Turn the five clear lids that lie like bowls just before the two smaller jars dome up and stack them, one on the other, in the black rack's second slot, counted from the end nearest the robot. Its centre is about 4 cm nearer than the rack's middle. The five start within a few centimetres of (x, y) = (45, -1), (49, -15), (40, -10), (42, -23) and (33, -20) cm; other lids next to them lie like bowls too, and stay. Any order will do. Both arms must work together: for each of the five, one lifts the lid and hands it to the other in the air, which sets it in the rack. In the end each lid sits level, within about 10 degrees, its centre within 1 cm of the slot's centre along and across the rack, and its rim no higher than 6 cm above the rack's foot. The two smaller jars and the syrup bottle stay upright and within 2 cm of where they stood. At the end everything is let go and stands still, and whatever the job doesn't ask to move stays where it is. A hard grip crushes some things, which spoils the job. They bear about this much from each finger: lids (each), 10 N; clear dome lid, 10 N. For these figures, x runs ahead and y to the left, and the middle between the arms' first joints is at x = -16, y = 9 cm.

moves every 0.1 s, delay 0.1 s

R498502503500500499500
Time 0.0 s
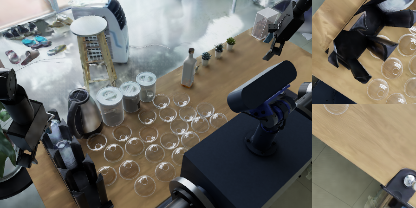C548 R608665469481596522524483596086 L414666360481595524523481595086

R491508509501501496500 L501503498
R482516518503502492500 L501503498
R473526526505501489500 L501501499
R464537530506500488500 L501501499
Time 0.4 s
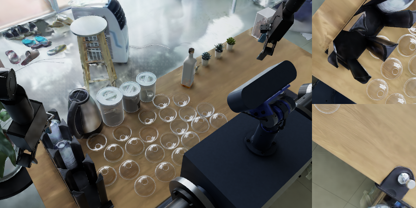C548 R600673478493596528524475594086 L414666360482595524523481595086

R455548529507498487500 L501502499
R446559523507494487500
R438570514506490488500
R433578499505488491500
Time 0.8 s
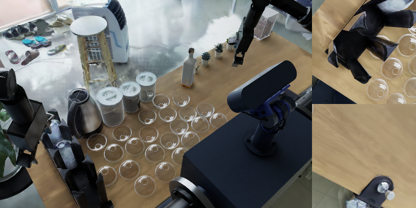C548 R580694488506593537514463592086 L414667360482595523523481595086

R428587482504485494500
R429588465501483497500
R434584451498483499500
R442575442497484501500
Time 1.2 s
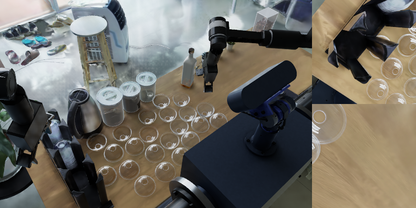C548 R551729478502591541493459591086 L414667360482595523523481595086

R453562441496486503500
R465546448495489503500
R481526466497494501500
R493510484499497500500
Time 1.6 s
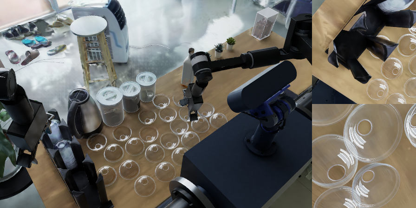C548 R536748460493593536481463591086 L414667360482595523523481596086

R498503493
R500501496
R500501497
R500501497
R500501496
R500500497
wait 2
R504504501500500500460 L504504501500497497500
R509508501500500500460 L508508504500493493500
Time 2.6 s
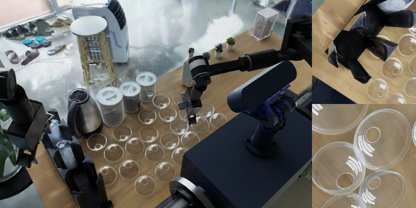C548 R536749459492593536480463591077 L415667360483596523520481596086

R511509502500500500460 L510509505500492492500
R511509502499500500463 L510509505500493492500
R510510503499500500483 L510509504500493491500
R509511503500500500495 L510509504500492491500
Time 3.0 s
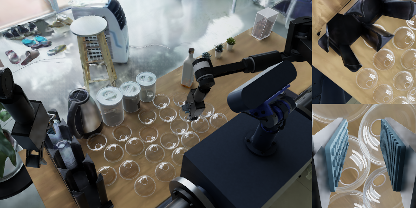C548 R540753460492593535480464591018 L419671362493597521506479598086

R508511503 L510509505500492492500
R507512503 L510509505499492492500
R505512504 L510508504499492492500
R504512503 L510507504499492492500
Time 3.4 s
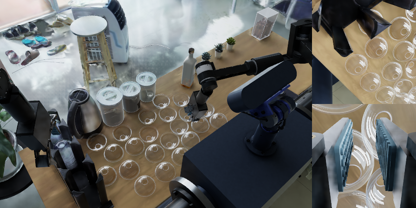C548 R543758461492593535480464591018 L423675364502598520492480598086

R503511503 L510507504499492492500
R502510504 L509506504499493493500
R502508503 L507505503499495495500
R501508502 L506505503499495495500
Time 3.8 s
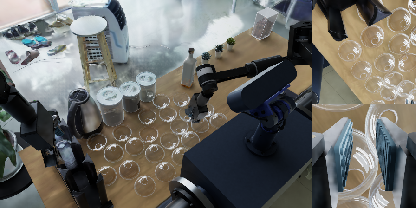C548 R543762462492593535480464591018 L427677365510598519480483596086

R500508502 L506504503498494495500
R500507502 L506504503498495495500
R500506502 L506504503499496495500
R500506502 L505503502499496496500
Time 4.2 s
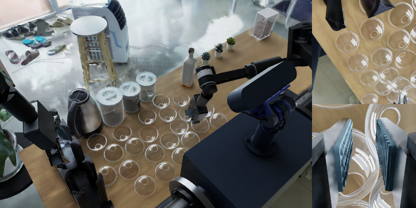C548 R544765463492593535480464591018 L429679366515597518471487595086

R500505502 L504502501499496497500
R500504501 L503502502500497497500
R500504501 L503502502500497497500
R500504502 L504502502499497497500
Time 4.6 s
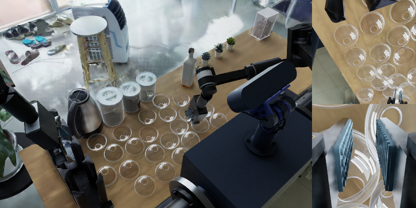C548 R544767464492593535480464591018 L431680367519597518466489593086

R499503501 L503502501499497498500
R500503501 L503502501499497498500
R500502501 L502501501
R500502501 L502501501500499499500
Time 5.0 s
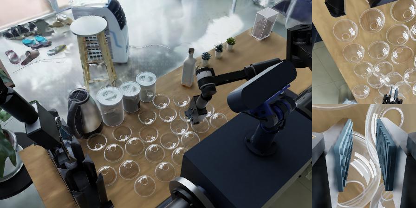C548 R544768464492593535480464591018 L432681367521596518462491592086

R499502500 L502501501499498498500
R499502500 L502501501499498498500
R500502501 L502501501500498498500
R500502501 L502501501
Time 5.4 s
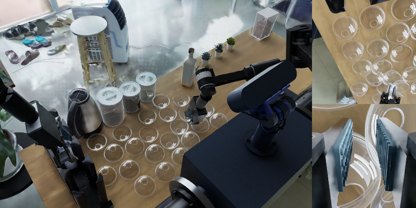C548 R544769465492593535480464591018 L433681368523596518459493591086

R500502501 L502502501499498498500
R500502501 L502501501499498498500
R500502500 L502501501499498499500
R499502501 L502501501499498499500
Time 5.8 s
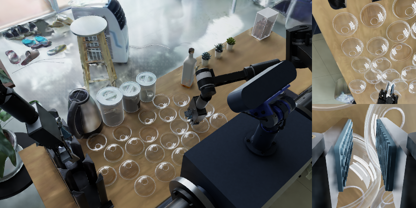C548 R544770465492593535480464591018 L434682368525595517457495590086

R499502501 L502501501500498498500
R500502500 L502501501
hold
hold
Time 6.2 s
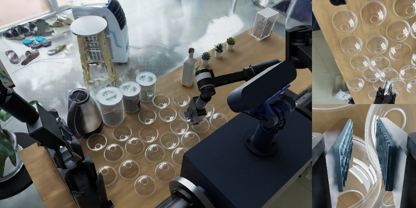C548 R544770465492593535480464591018 L434682369526595518455496589086

hold
hold
R500500500500500500488
R500500500500500500488
R500500500500500500493
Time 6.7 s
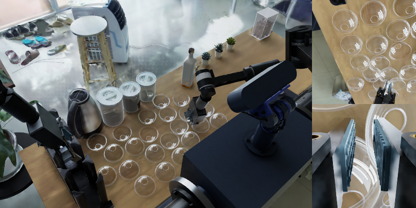C548 R544770466492593536480463591002 L434682369526595518455496589086

R500500500500500500505
hold
hold
R499495500
R499489500
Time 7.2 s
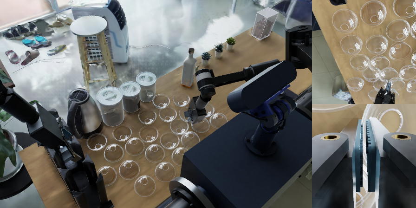C548 R544770465492593535480464591002 L434682369526595518455496589086

R499486499
R498485499
R497485499
R496486499
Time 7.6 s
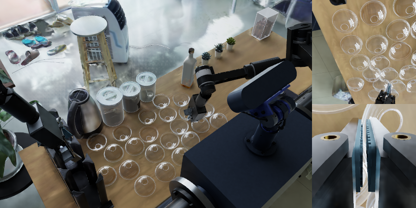C548 R543764465492593535480464591002 L434682369526595518455496589086

R495486499500501501500
R495486498
R495487497499501502500
R494487497
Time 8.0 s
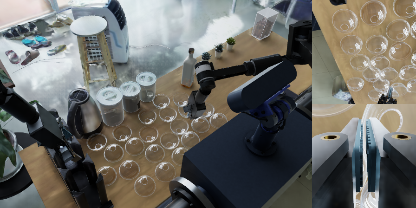C548 R541759463491593535482464592002 L434682369526595518455496589086

R493487497499501502500
R493487497499501502500
R493488497498502503500
R492488496498502504500
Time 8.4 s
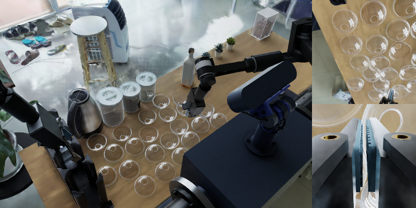C548 R538754462489594533485466593002 L434682369526595518455496589086

R494492497
R498497500
hold
hold
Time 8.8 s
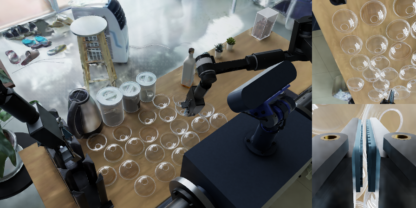C548 R537752461487594532486466593002 L434682369526595518455496589086

hold
R496495498498501502500 L504502502498496496500
R492491496497502504500 L508504503497492493500
R492490496497503504500 L508505504497492493500
R492490495497503505500 L508505504496492493500
R491490495496503505500 L509505504496491492500
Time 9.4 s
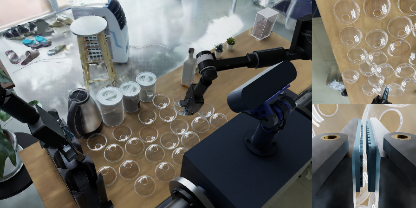C548 R533748459482594528492470595002 L438684370534593516444506583086

R491491496496503505500 L509504504497492492500
R491491495496503506500 L509504505496492492500
R490491495495504506500 L509504505495491492500
R491492495495504506500 L509504505495491492500
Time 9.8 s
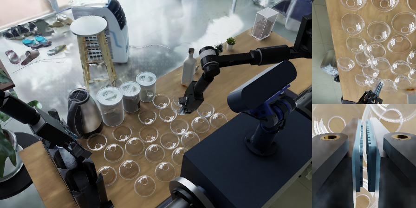C548 R529744457476594523498476597002 L441686372542589516435518574086

R491492495495503506500 L508504505495491492500
R491492495495504505500 L509504505495490492500
R492493496496503504500 L507503504496493494500
R491493496496503505500 L507502504496493493500
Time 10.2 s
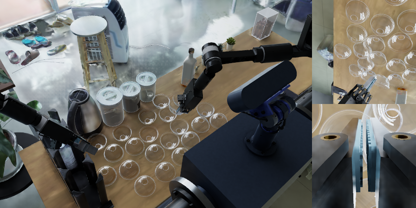C548 R525741454470594518505483598002 L445687374550585516429530563086

R490493495495503506500 L508503505494490491500
R493494496496502504500 L506503505495492493500
R493494496495503504500 L507503505495492493500
R490493494494504505500 L508502506494490491500
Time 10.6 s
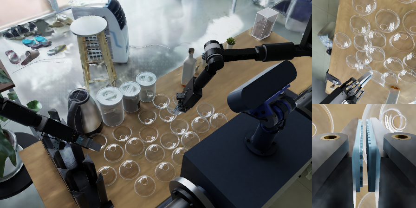C548 R522738452464592513510490599002 L448688376557580516425543550086

R493495496496503503500 L506502504495493493500
R493495496496502503500 L506502505494493493500
R490494494495503505500 L507503507493490491500
R493495496496503504500 L505502505495493494500
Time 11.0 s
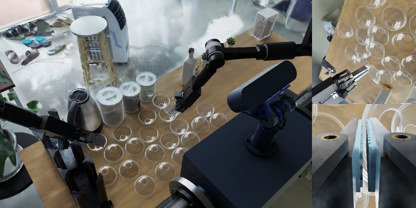C548 R518736450458591508514498599002 L451689378564574517425556536086

R493495496496502504500 L505502505494492493500
R490494495494503504500 L507502507491489490500
R493496497496502503500 L505502504495494494500
R494496497496502503500 L504502504495494494500
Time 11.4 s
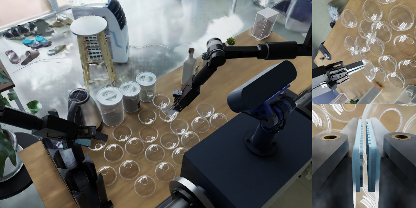C548 R514733448453588503518506598002 L453690380570568519429568519086

R492495494495503504500 L505502506492491491500
R490494494494503504500 L505503508490490490500
R490494494494503504500 L506503508490489490500
R490494494494503504500 L505503508490489489500
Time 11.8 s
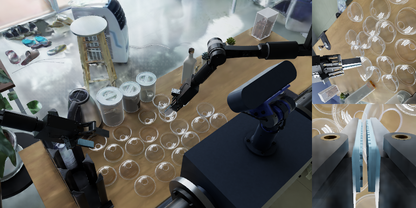C548 R511731446449586499521514597002 L455691383576562520437577501086

R490494494493503504500 L504503509490489489500
R490494494493503504500 L504503509489489489500
R490494494494503504500 L504503509489490489500
R490494494494502504500 L503503509489490489500
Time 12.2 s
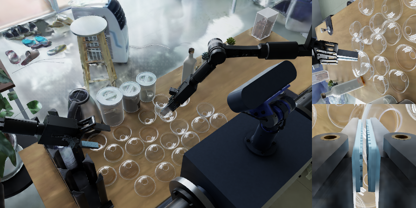C548 R506728443443582493524524594002 L457692387582552524452585478086

R490495494493502504500 L503504509488490489500
R490495494493503504500 L502504509488491489500
R490494494493503503500 L501504509489491489500
R490494494493502503500 L501504509489491489500
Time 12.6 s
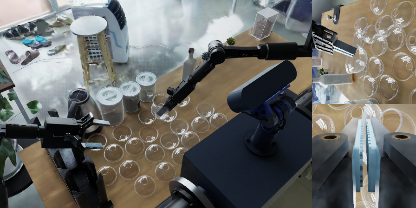C548 R502726441438578487526535590002 L457693391586543528471585457086

R490495493493502504500 L501504509488491489500
R490495493493503504500 L500504509489491489500
R490495494493503503500 L500505509489492490500
R490494493493502503500 L499505509488492489500
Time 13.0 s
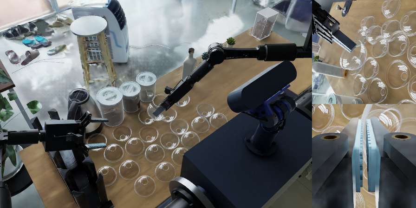C548 R497723438433572481527547584002 L457695395588533533494578438086

R489494493492502503500 L499505509488492489500
R494497496495501502500 L499504505493495494500
R494496495495501502500 L499504505494495494500
R490494494493502503500 L499505508490493491500
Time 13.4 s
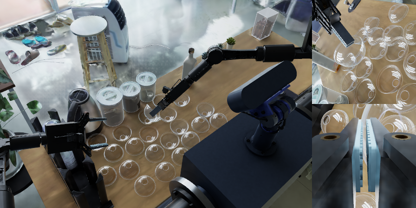C548 R494721436431568477527554580002 L457696398589528537507570429086

R493497496496501502500 L499504505493496494500
R494497495496501502500 L498504505494496494500
R491494494493502502500 L498505507491494491500
R493496495494501502500 L499505505493495493500
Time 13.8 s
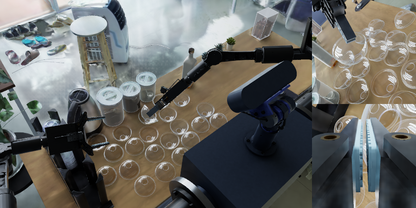C548 R490719434427563472526562573002 L456699401588523541522558422086

R493496494494501502500 L499505506493496493500
R490495494493502502500 L498506507491495491500
R491495495494501502500 L500505506493495492500
R492495494493501502500 L499505506493495493500
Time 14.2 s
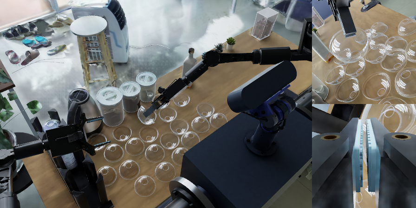C548 R487717431425558468526570567002 L456701403587517545534545418086

R491494493492501503500 L499507507491495492500
R491495493493501502500 L498506506492496492500
R491495493493501502500 L499506506493497493500
R490493493492501502500 L500506506493496493500
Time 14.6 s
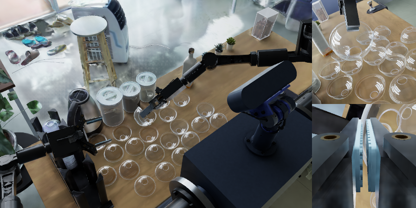C548 R484714429423552464524576560002 L455703406586514548542533415086

R490493492491501502500 L500506506493496493500
R491494493493501502500 L499505505495497495500
R491494493493501502500 L500504504496498496500
R490493493493500502500 L501504504496498495500
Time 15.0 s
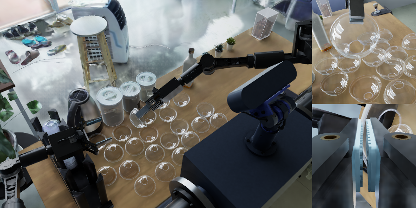C548 R479711426421545459522584549002 L455706408585510552549521415086

R490493493493500501500 L502504505496498495500
R490493492494501501500 L501504505495498496500
R490493492494501502500 L501504504496498496500
R491493492494500502500 L501504504496498496500
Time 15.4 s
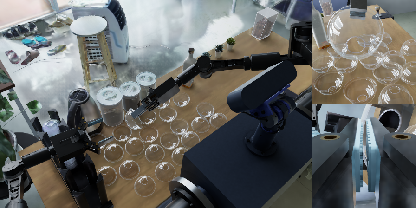C548 R475708423419540456520588542002 L455707410584509553552513416086

R492494493495500501500 L502503504497498497500
R493494494 L503502504498499498500
R494494495498500500500 L504502503
R494494496 L503502503499499499500
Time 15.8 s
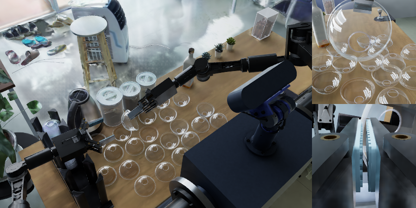C548 R472706421419536454520591537002 L456708411583508555554508416086

R495495496498500500500 L503502503
R495496496 L503502503499499499500
R496496496 L502501502
R496496497499500501500 L502501502499500499500
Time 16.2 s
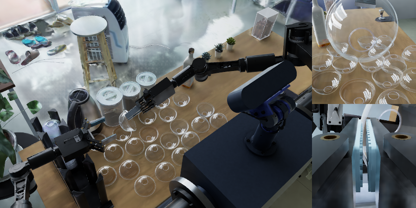C548 R470704419419535453519591535002 L457709412583507556555506417086

R497497498 L502501502499500498500
R497497498 L502501502
R497497498499500500500 L502501501499499499500
R497498498 L501501501
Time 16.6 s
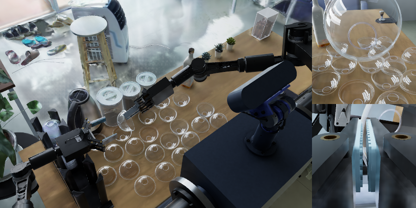C548 R469703418419534453519592535002 L458709413583507556556504417086

R498498498 L501501501
R498498498
R498498498499500500500 L501500501
R499499498 L501500501499500499500
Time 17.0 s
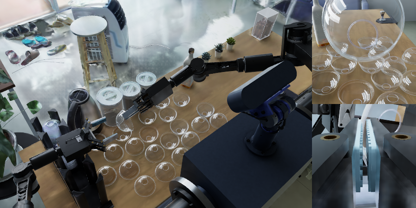C548 R468702417419534453519592534002 L458710413582507556556504417086

R499499499 L501501501
R498498499
R498499499 L501500501
R499499499499500501500 L501500501
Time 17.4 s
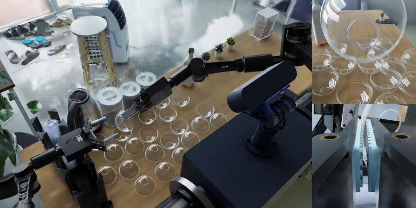C548 R467701417419533452518593533002 L459710414582506556556503417086

R499498499 L501500501499499500500
R498498499 L501501501
R498499499 L501501501
R499499499 L501501501500500499500
